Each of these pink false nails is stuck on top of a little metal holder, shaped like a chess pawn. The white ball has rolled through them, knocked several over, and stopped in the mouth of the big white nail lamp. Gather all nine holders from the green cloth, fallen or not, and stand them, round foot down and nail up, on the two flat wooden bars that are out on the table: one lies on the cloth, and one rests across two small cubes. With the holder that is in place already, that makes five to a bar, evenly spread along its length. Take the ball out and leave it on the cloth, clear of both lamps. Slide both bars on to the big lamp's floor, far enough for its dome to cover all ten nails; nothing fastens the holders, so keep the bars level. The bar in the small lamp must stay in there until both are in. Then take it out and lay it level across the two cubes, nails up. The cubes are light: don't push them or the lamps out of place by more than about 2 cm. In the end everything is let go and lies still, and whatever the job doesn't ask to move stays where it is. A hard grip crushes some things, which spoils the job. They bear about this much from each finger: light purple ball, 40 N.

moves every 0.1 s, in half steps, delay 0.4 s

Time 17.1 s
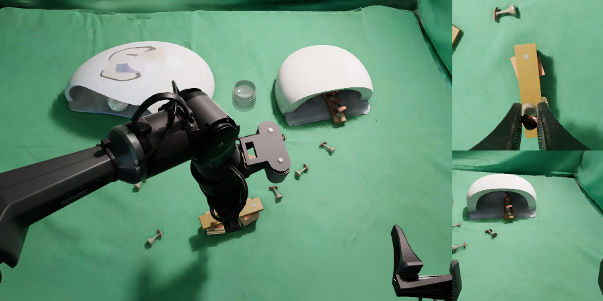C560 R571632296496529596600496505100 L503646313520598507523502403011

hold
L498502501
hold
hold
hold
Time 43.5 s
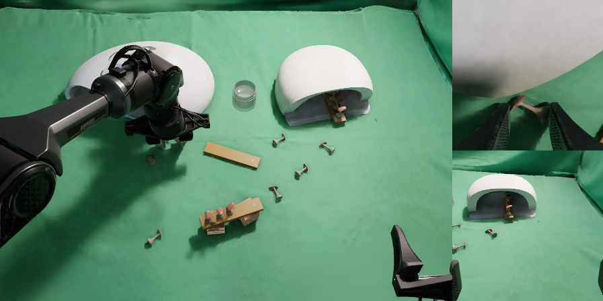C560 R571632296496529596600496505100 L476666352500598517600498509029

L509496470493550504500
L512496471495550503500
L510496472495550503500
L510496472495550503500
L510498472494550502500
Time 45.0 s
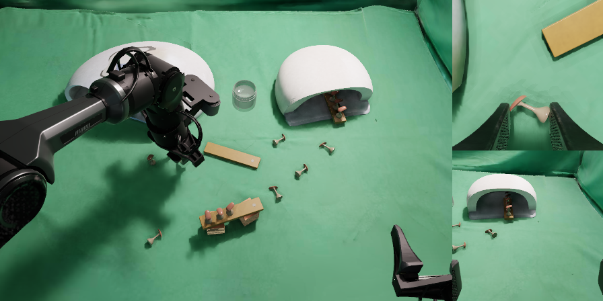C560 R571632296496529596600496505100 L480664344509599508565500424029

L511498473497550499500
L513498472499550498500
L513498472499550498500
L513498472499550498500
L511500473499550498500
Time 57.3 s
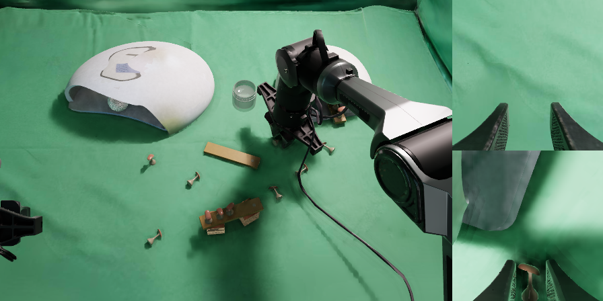C560 R528669354498600504555505417022 L426634303501586550600500498030

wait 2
R500500500500500500495
R500500500500500500495
R500500500500500500494
R500500500500500500494
R500500500500500500494
R500500500500500500495
R500500500500500500495
R500500500500500500507
R499486498502498499500
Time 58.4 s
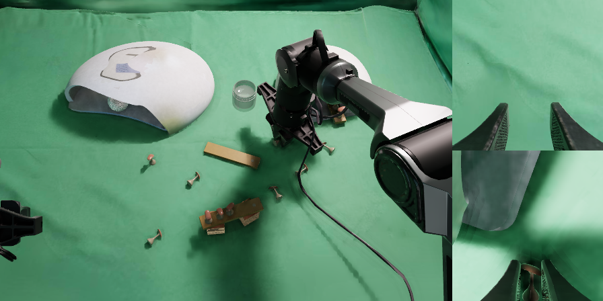C560 R528669354498600504555505417015 L426634303501586550600500498030

R498474497502496499500
R493472497512484500500
R488470496520474501500
R482474495527462501500
R478478500532458501500
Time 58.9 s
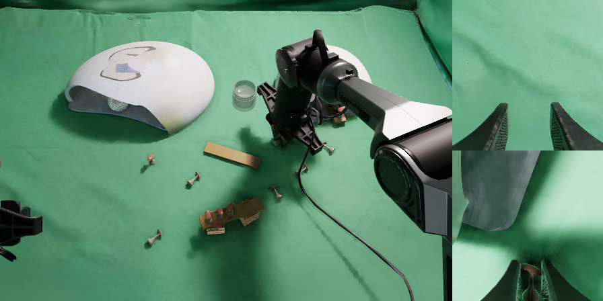C560 R528669354498600504555505417015 L426634303501586550600500498030

R478480500533456500500
R478480500536456500500
R478478500536456500500
R477478501538456499500
R477478501538456499500
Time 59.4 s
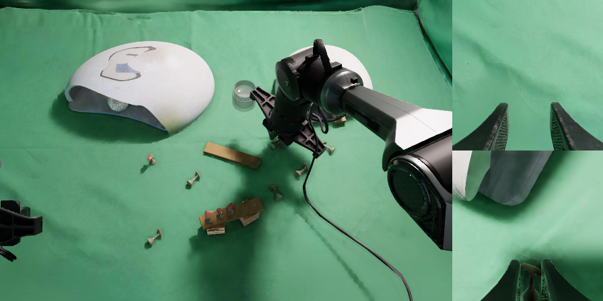C560 R526666352495599514569514429015 L426634303501586550600500498030

R477478501538454499500
R477478501538454499500
R474476500538456499500
R473476499539456501500
R471476500540456500500
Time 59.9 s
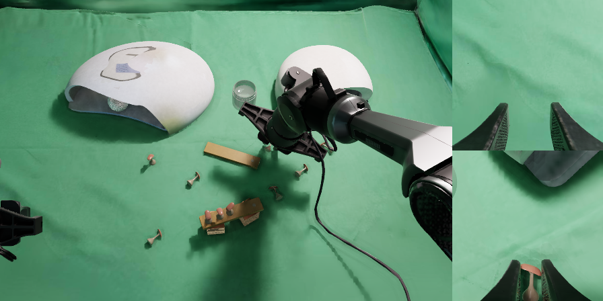C560 R522665350488594533586526456015 L426634303501586550600500498030

R471476500540456500500
R470474498540458500500
R470472498540458500500
R469472496542458499500
R469472496543458500500
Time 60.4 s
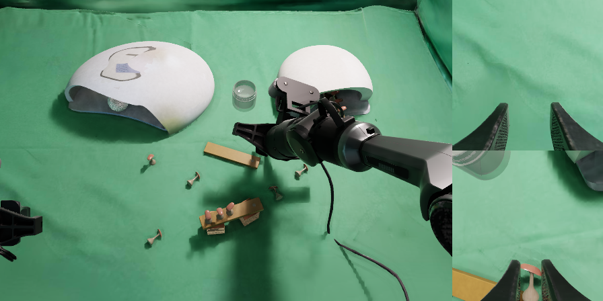C560 R518664349476585547594533489015 L426634303501586550600500498030

R468472495543460500500
R468470495544460502500
R468470495546462501500
R467472493546462501500
R468476492546464501500
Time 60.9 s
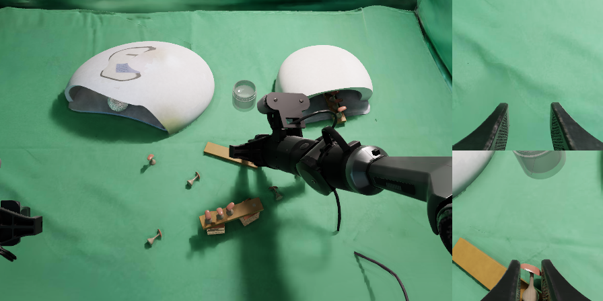C560 R514662347462572558593531522015 L426634303501586550600500498030

R467482490544466502500
R470482491545466504500
R474482493544470505500
R478482493539476505500
R481482493534480504500
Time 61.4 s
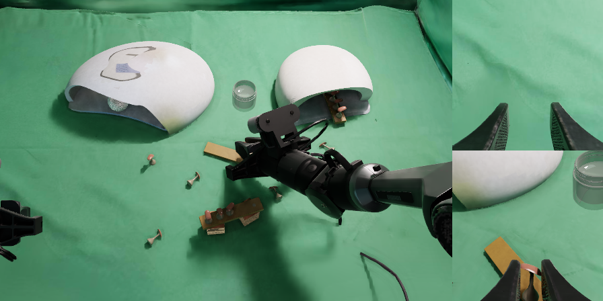C560 R507659345446554564583521552015 L426634303501586550600500498030

R484482494532482505500
R484484494532484505500
R484484494533484507500
R489486495525488505500
R495488496517492503500
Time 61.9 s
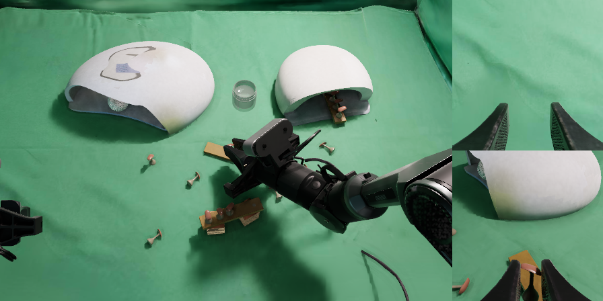C560 R502657344433537565572508569015 L426633303501586550600500498030

R499492498508496502500
R502496499
R502496499
R502496499
hold
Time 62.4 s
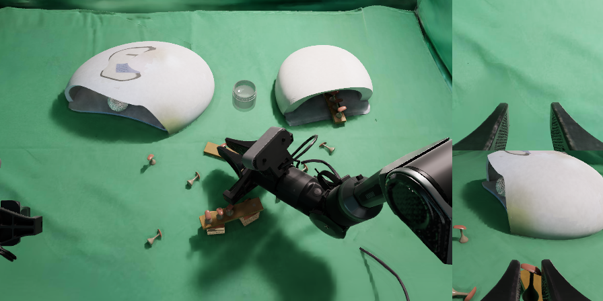C560 R499656343427525564566499575015 L426633303501586550600500498030

hold
hold
hold
hold
R487504513
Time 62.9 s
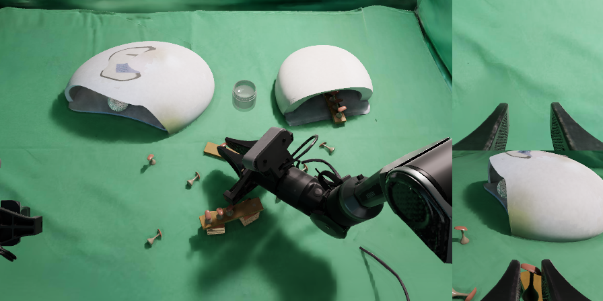C560 R499655343427524564565498576015 L426633303501586550600500498030

R474506526
R476506525
R477514523
R478518517498502501500
R478520517
R479516516
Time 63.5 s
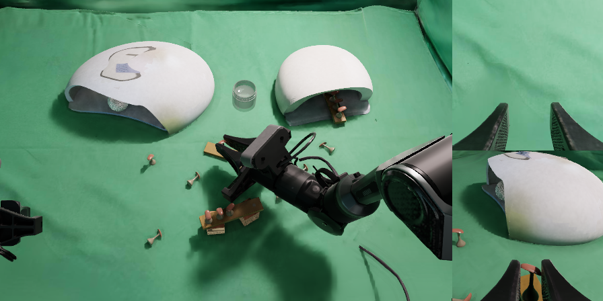C560 R498656345426523564565497576015 L426633303501586550600500498030

R481510515
R483506514
R483506514
R484506513
R486504512
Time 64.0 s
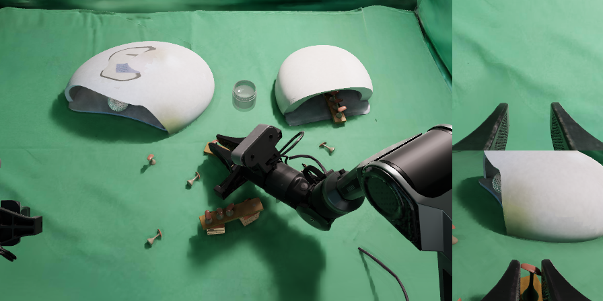C560 R495660348427524564565498576015 L426633303501586550600500498030

R489500509
R490498507
R492498505
R493498504
R492498503
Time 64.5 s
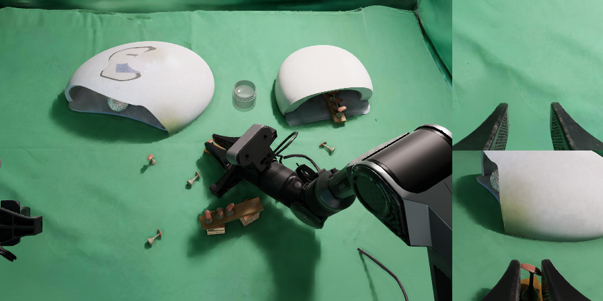C560 R494662349427524564565498576015 L426633303501586550600500498030

R492498503
R494498502
R497498502
hold
hold
hold
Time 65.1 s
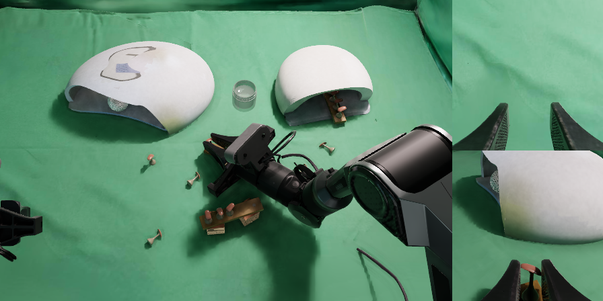C560 R493662350427523564565498576015 L426633303501586550600500498030

hold
R500500500501500502514
R500498500501500502508
hold
hold
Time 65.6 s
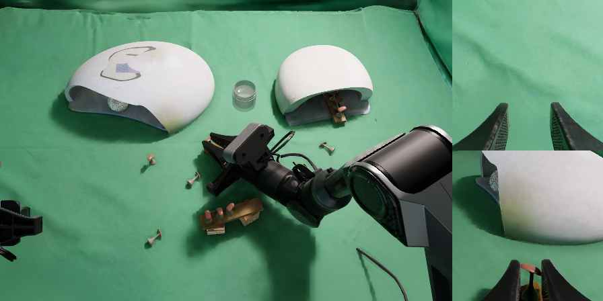C560 R492662350427524564566498575015 L426633303501586550600500498030

hold
hold
hold
R500484500
R500468500
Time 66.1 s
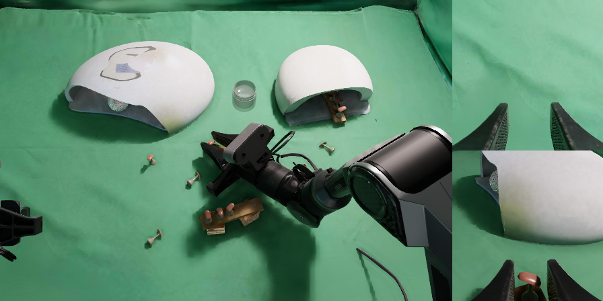C560 R492662350427524564566498575023 L426633303501586550600500498030

R508462502499502496500
R517462501496504491500
R532480498492508477500
R546496496487510466500
R557506496484512458507
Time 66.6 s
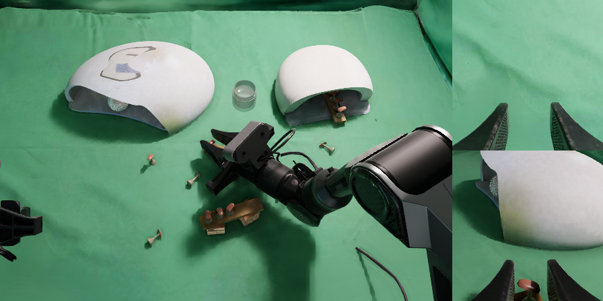C560 R492660350427522565566497575023 L426633303501586550600500498030

R565510498484514453507
R571510499484514453500
R574512499483514452500
R575512498481514453500
R575510498479512454500
